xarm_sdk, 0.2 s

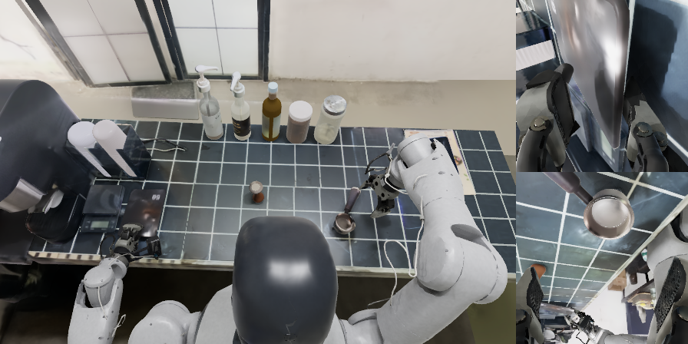R 390 -305 177, -13 24 -96, -94 -34 4, 96. L 306 472 37, 83 0 -56, -56 0 -83, 37. Camera 16 22 1070, 46 3 -89, 5 -100 -1
right.set_servo_cartesian([390.2, -305.0, 177.1, 177.7, 15.8, -70.6])
right.set_gripper_position(677)
left.set_servo_cartesian([306.2, 472.4, 37.2, -124.1, 0.0, -90.1])
left.set_gripper_position(261)

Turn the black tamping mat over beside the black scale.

right.set_servo_cartesian([383.8, -295.8, 160.1, 173.8, 16.8, -75.6])
right.set_gripper_position(674)
left.set_servo_cartesian([283.8, 472.0, 40.1, -124.9, -0.3, -90.2])
left.set_gripper_position(262)
